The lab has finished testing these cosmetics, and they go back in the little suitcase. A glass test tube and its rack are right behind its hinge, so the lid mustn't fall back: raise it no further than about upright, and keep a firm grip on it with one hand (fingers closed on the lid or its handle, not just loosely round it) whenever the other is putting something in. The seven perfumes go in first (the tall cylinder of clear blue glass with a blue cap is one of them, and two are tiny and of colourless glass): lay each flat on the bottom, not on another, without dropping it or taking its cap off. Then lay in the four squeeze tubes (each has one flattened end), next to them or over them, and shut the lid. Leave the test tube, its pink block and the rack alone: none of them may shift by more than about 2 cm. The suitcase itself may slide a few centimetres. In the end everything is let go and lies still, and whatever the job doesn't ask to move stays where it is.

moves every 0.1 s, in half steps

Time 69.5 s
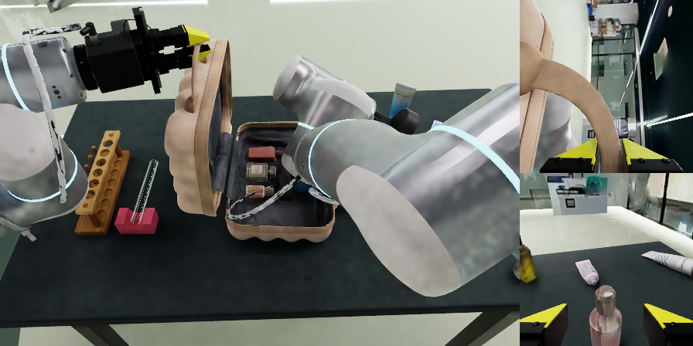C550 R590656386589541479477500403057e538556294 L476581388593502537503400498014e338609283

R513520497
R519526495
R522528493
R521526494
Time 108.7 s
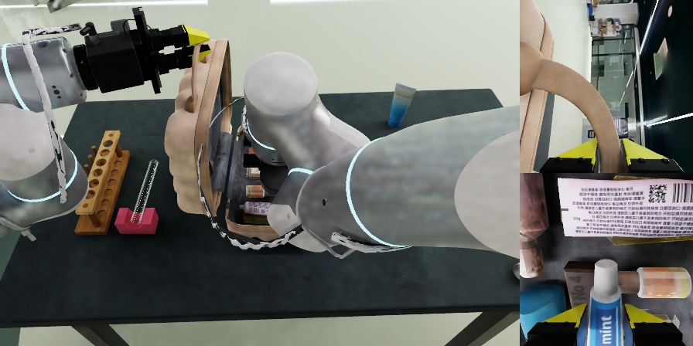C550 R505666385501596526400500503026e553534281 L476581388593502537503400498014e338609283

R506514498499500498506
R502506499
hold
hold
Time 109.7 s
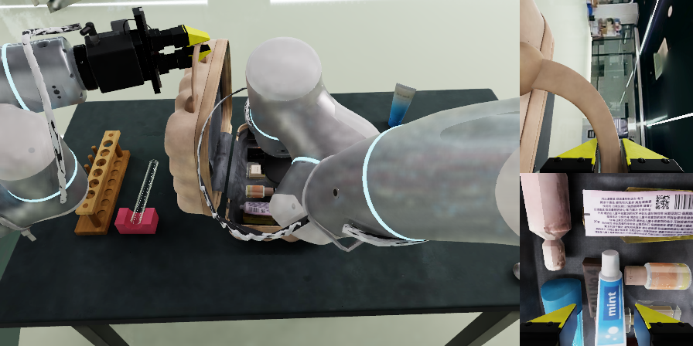C550 R509658384502597525400501503049e557530278 L476581388593502537503400498014e338609283

R524436489501500504517
R510470497
R502494499
hold
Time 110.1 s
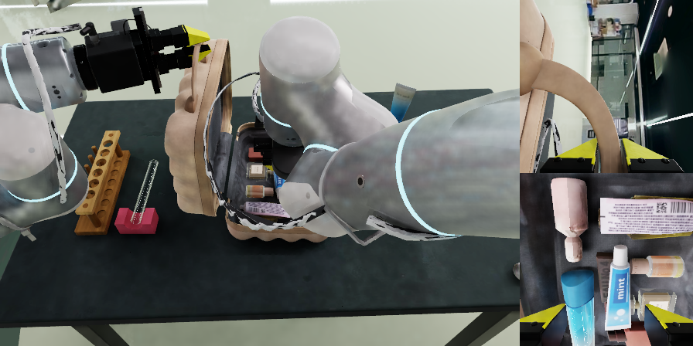C550 R511653384501597526400500504059e563526276 L476581388593502537503400498014e338609283

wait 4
R508498501e508498501
R536494505495508504500e533492507
R576490510491520507500e572488518
R619488517484530512500e615486525
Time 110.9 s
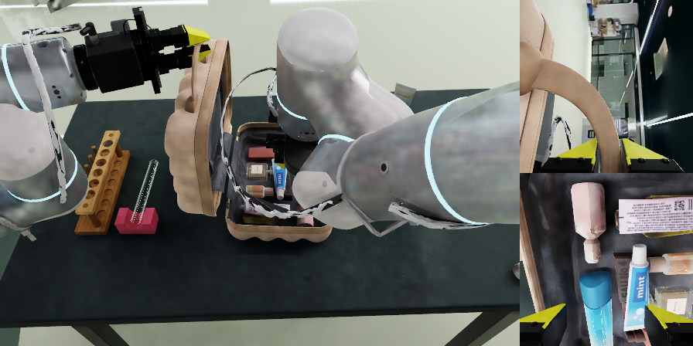C550 R520652384501598521401498511059e572524277 L476581388593502537503400498014e338609283

R658490514479538516500e652488526
R689492505476546521500e683494518
R713500491473550524500e708504504
R731508475470554526500e721518485
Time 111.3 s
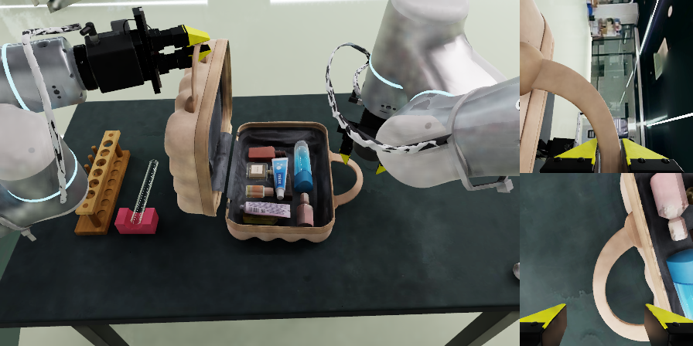C550 R555652382493600504409492540059e604524279 L476581388593502537503400498014e338609283

R741516455470558526500e727532460
R739524433470558526500e723546436
R729532411471556528500e709556411
R712534394471554528500e688562390
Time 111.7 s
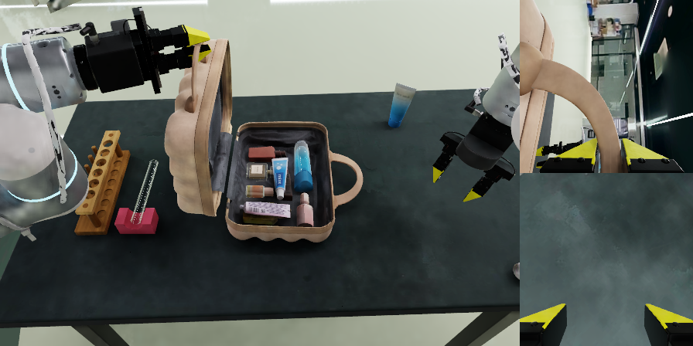C550 R598657367477596487431493572059e642532267 L476581388593502537503400498014e338609283

R690534383472550526500e662566377
R661530385477546523500e633566371
R634528391482540519500e603560375
R602522403485530517500e574550390
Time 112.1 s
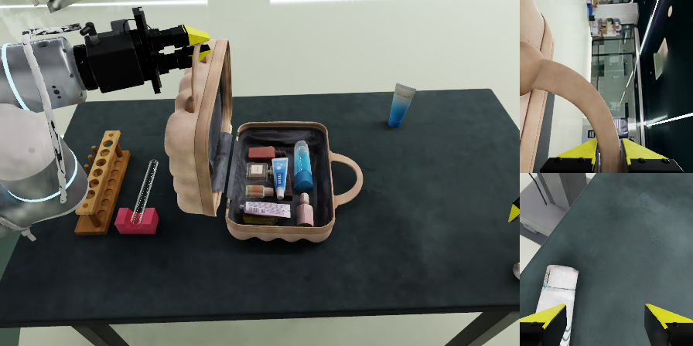C550 R625663347461590481452498588059e665542247 L476581388593502537503400498014e338609283

R575516424490524513500e549536414
R543508454495516509500e530524444
R518502481498506504500e513512475
R506502495
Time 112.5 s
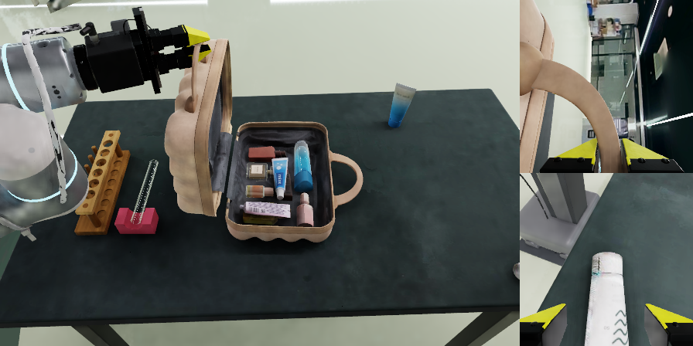C550 R635665337453586481462500593059e672547236 L476581388593502537503400498014e338609283

hold
hold
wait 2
R494510499
R488520497
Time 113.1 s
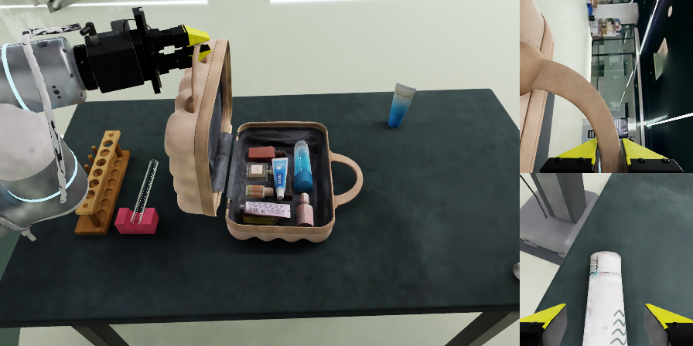C550 R634665337453586482462499593059e672547236 L476581388593502537503400498014e338609283

R484528492
R484530489
R489526489
R489526489
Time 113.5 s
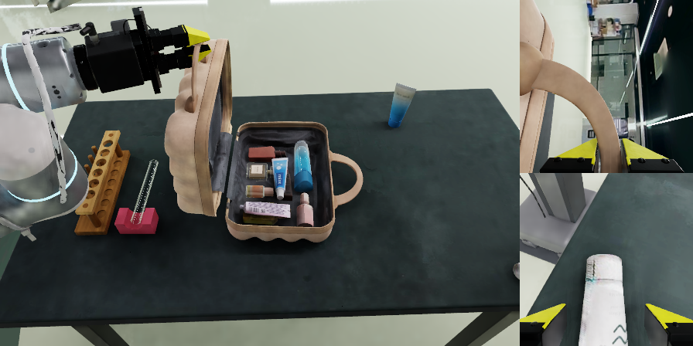C550 R631670336454587481462500593059e670546239 L476581388593502537503400498014e338609283

R487528490
R487526490
R493516491497500500460
R499508496499500498460
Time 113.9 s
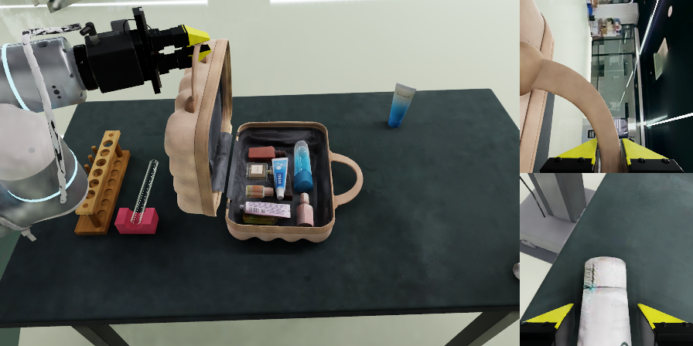C550 R629674335454587481462500593040e669545241 L476581388593502537503400498014e338609283

R502504499500500500460
R502502499500500500466
R502502499500500500466
R502502499500502500466
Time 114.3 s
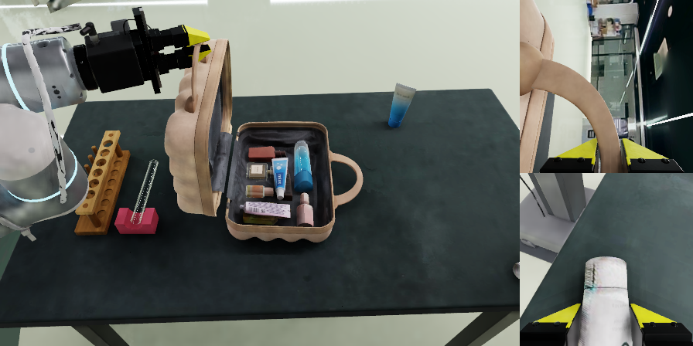C550 R629674335454587481462500592035e669545241 L476581388593502537503400498014e338609283

R502474499
R500446497
R478422514508514497490
R458410530514528492490
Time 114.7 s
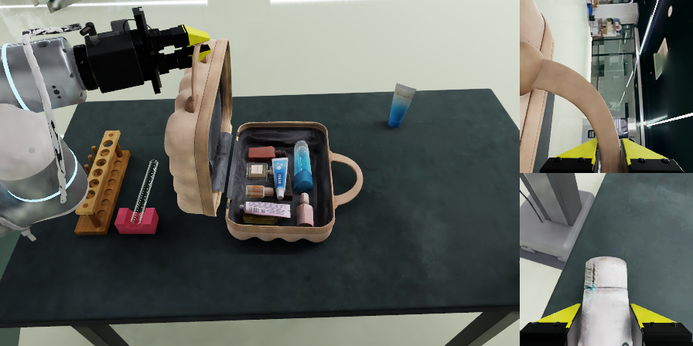C550 R629667335455587483469502595035e672548234 L476581388593502537503400498014e338609283

R461440515512514496490
R480474503507500499490
R498494501
hold
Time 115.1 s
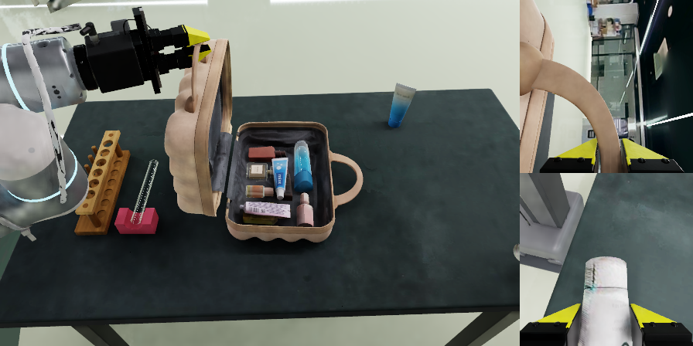C550 R624659337456589490475498597035e674549229 L476581388593502537503400498014e338609283

hold
R495496509e498496507
R475488530502502499490e488486530
R444478558503506498490e472470562
R409468585502508496490e454454594
R375466600504506495490e432446621
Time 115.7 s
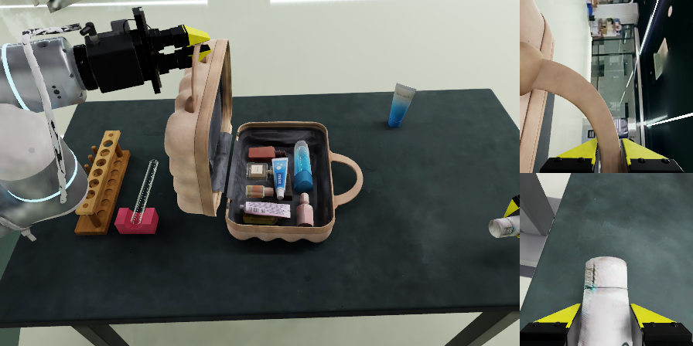C550 R612654349455589495483497598035e667544240 L476581388593502537503400498014e338609283

R342468610504506495490e411442640
R306472602502506496490e386442647
R278476596502506496490e362446648
R252488576502506499490e344456641
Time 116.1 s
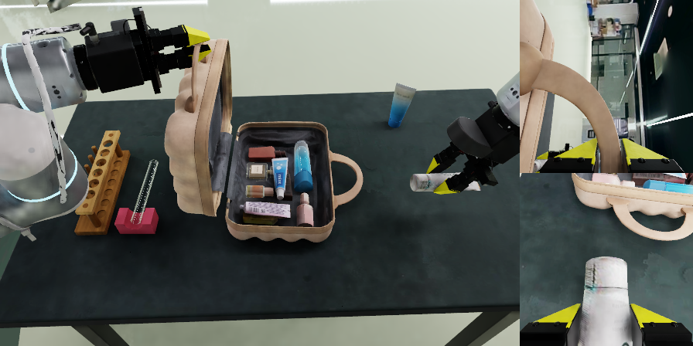C550 R576648369454589502494495600035e647535265 L476581388593502537503400498014e338609283

R240502553498504501490e331468628
R242518523497502502490e326480612
R256528505497504502490e330492591
R283536484496504501490e343502571
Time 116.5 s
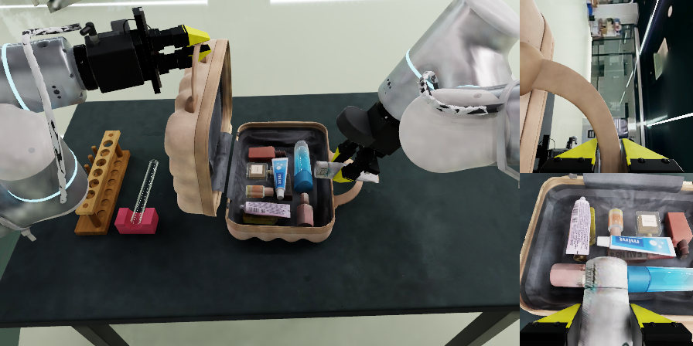C550 R530650375451587504502497600035e618531285 L476581388593502537503400498014e338609283

R315540474494502502490e364508553
R360536472e394510536
R414526481497500500490e433508521
R461512489e469504509
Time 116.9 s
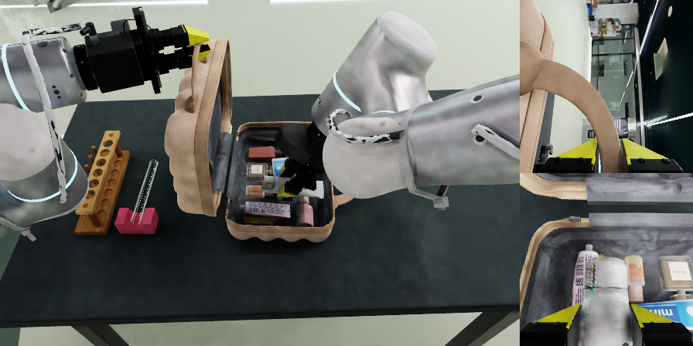C550 R507655371450587502504500600035e600532291 L476581388593502537503400498014e338609283

R489502499
R497498502
R497498502
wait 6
R498512501
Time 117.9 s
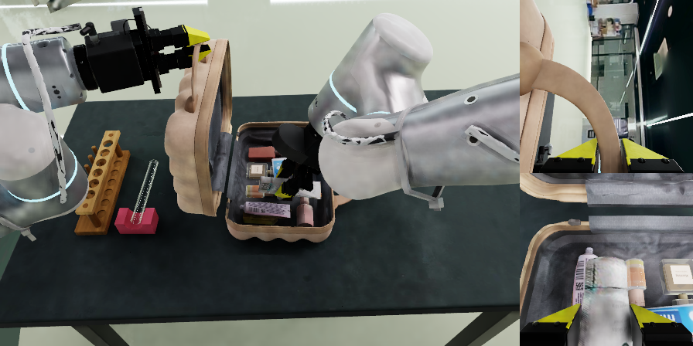C550 R506655371450587502504500600035e599533292 L476581388593502537503400498014e338609283

R497524502
R497534500
R499528498
R500526497
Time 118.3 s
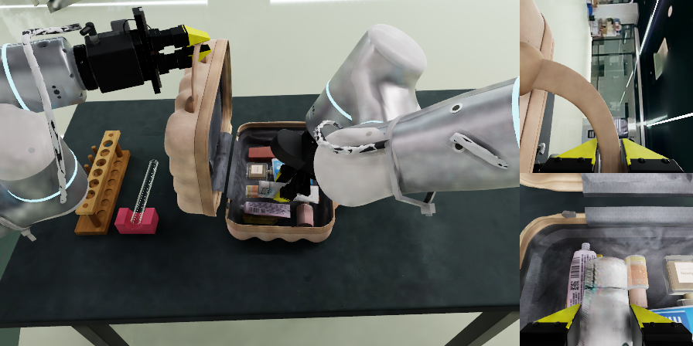C550 R505660371450587502504500600035e597534294 L476581388593502537503400498014e338609283

R500526500
R502522499500498500514
R502512496500498500508
R500504497500500500506
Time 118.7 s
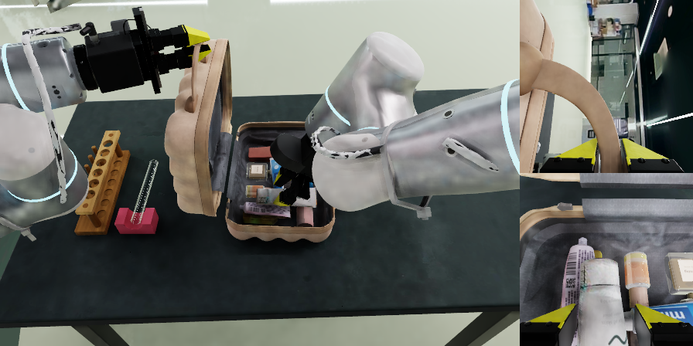C550 R505662372450586502504499600043e596536295 L476581388593502537503400498014e338609283

hold
R503502498
R502502496
R502474499
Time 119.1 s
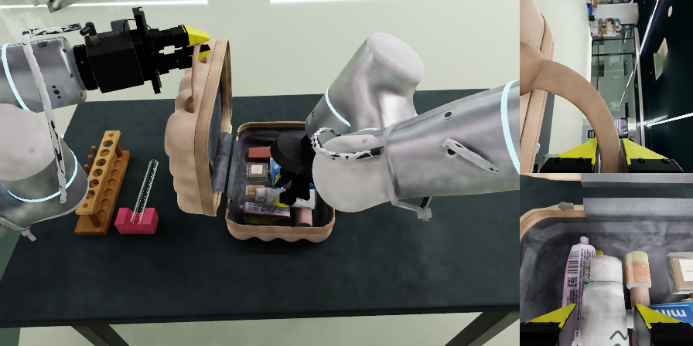C550 R505662371450587502504500600043e596535294 L476581388593502537503400498014e338609283

R502446499
R520416525507494487500
R542404548516488475500
R555402568521488471500
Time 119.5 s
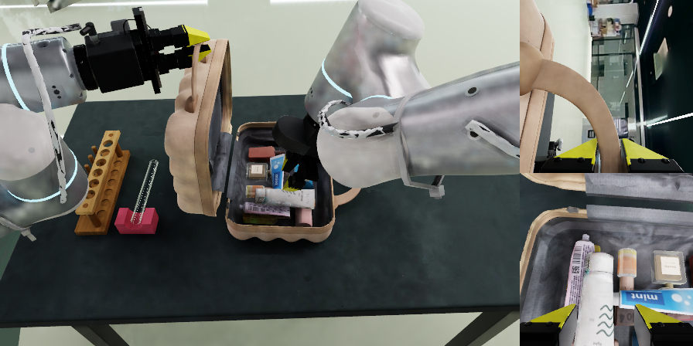C550 R510652373459591502498497600043e597530289 L476581388593502537503400498014e338609283

R564410569520490470500
R569418573518490468514
R569420573518490468514
R571422572520488470509
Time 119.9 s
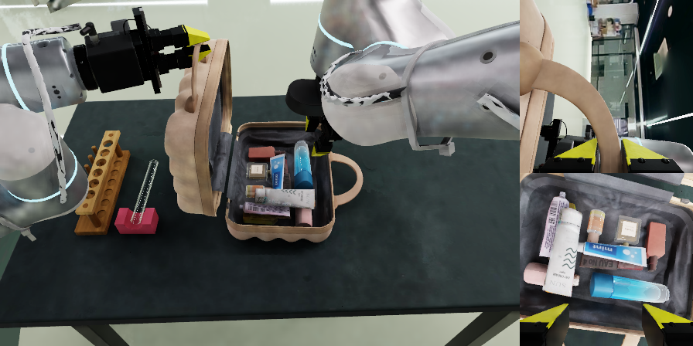C550 R525636387483598512486486598055e595525282 L476581388593502537503400498014e338609283

R570426570518488468500
R543454543511496481500
R513478520505500496500
R502498503
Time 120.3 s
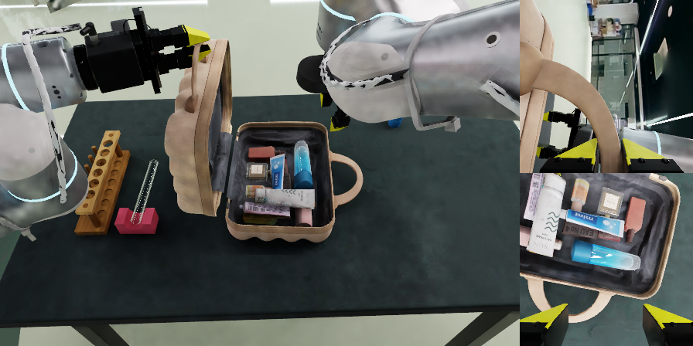C550 R532628394493598517480482596056e593524280 L476581388593502537503400498014e338609283

hold
hold
R509512511502500496500e488502504
R529544534505498486500e459510516
R558588559508494474500e416524532
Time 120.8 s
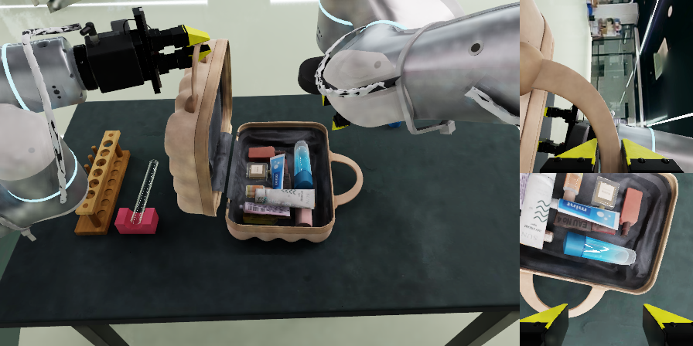C550 R533630398495598520479480596056e591524281 L476581388593502537503400498014e338609283

R590622580511490461500e379544543
R625636593514486449500e351564550
R648628596513480439500e336586549
R658602593514476433500e332604544
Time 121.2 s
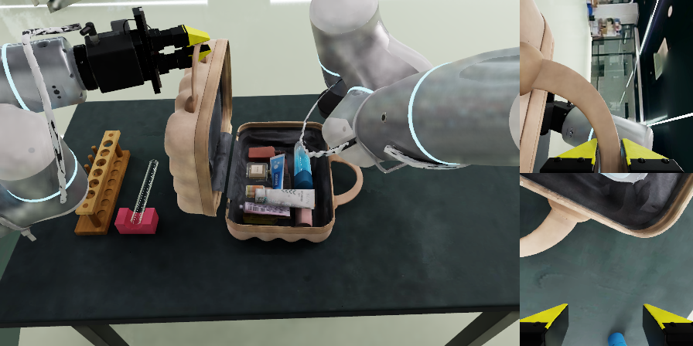C550 R552651416519593531461479589056e566535290 L476581388593502537503400498014e338609283

R647566588513474432500e342616534
R628532578511472433500e360620525
R596504565510472441500e384612514
R568492549509476453500e414592506
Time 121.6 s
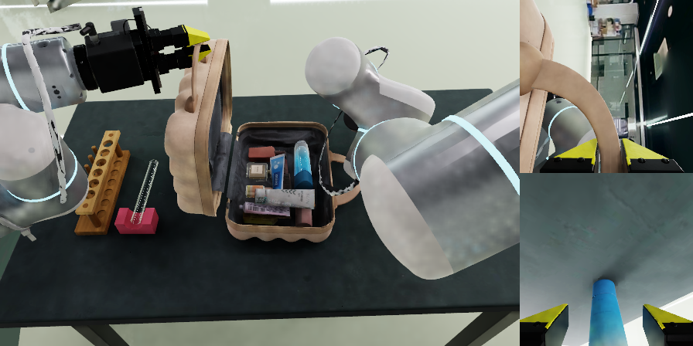C550 R574659432546576546436492577056e540555295 L476581388593502537503400498014e338609283

R542490528505486468500e447562503
R523494510501496484500e476530501
R510498503
hold
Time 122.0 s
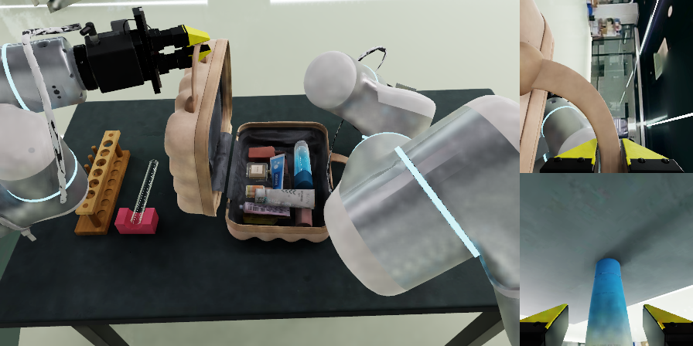C550 R579657435553569550431500573056e533563295 L476581388593502537503400498014e338609283

hold
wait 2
R505508506
R510516513
R517524515
